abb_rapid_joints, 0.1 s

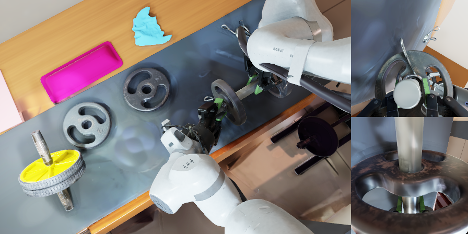R joints 3 29 -3 -110 15 123 81, 557 -263 72, -25 19 -95, -97 -1 25, 28. L joints 113 -44 -143 -119 -144 121 25, 556 -135 75, 43 -82 -39, 59 -7 80, 38. Camera 390 119 1005, 22 -14 -97, -53 -85 0
T_ROB_R: MoveAbsJ [2.9,29.2,-2.8,-109.9,15.4,123.1,81.5], vmax, fine, tool0;
T_ROB_R: g_MoveTo 27.8;
T_ROB_L: MoveAbsJ [112.6,-43.5,-143.4,-119.1,-144.2,121.3,24.7], vmax, fine, tool0;
T_ROB_L: g_MoveTo 38.1;

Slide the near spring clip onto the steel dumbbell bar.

T_ROB_R: MoveAbsJ [3.4,29.2,-2.8,-110.1,15.1,124.1,81.9], vmax, fine, tool0;
T_ROB_R: g_MoveTo 0.0;
T_ROB_L: MoveAbsJ [112.2,-44.2,-143.1,-117.8,-142.7,122.3,24.0], vmax, fine, tool0;
T_ROB_L: g_MoveTo 0.0;
